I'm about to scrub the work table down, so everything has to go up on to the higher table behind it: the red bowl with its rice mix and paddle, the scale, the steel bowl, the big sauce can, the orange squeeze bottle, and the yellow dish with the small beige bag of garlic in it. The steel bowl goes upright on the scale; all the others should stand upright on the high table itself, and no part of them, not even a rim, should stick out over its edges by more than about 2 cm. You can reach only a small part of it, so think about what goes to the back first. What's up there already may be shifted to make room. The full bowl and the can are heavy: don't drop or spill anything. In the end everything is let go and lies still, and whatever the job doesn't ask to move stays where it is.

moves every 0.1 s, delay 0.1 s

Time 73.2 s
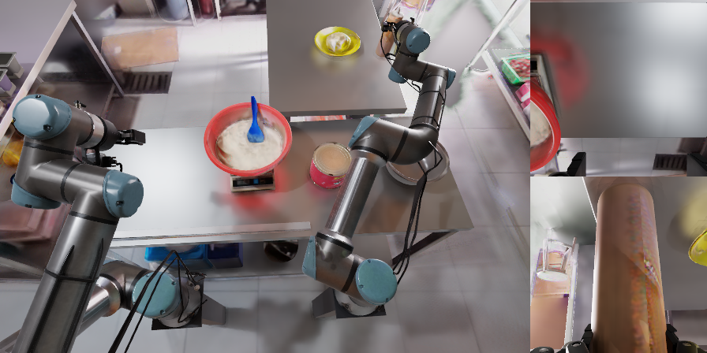C562 R636703550504539592400499505059 L403665365495589546400498494087

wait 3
R500502499
R500503499
R500505499
R500505499
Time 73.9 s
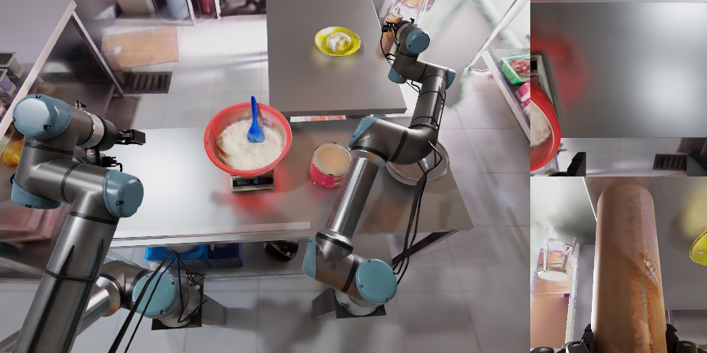C562 R637704550505539592400499505059 L403665365495589546400498494087

R500504500
R500504500
R500503500
R500505500
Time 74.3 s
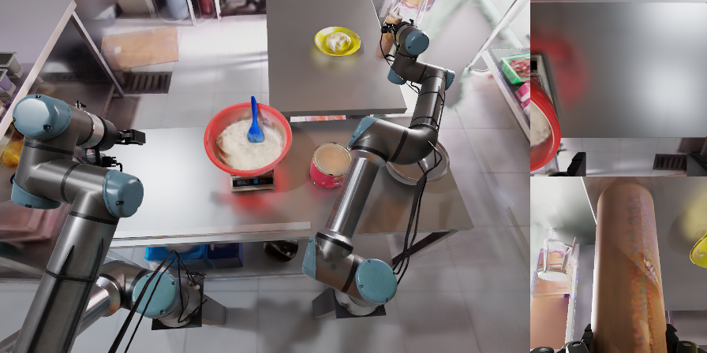C562 R637704550505539592400500505059 L403665365495589546400498494087

R500506500
R500506500
R500505500
R500506500
